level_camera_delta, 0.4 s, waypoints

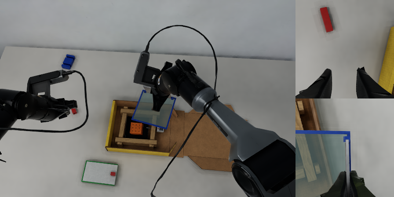R 26 682 379, -20 91 35, 27 -30 92, 2. L -249 663 297, 13 93 34, 97 -19 15, 24. Camera 821, 0 89 46, 100 0 0

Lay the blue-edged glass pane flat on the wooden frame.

R462491469506485504498 L501500500500501500500
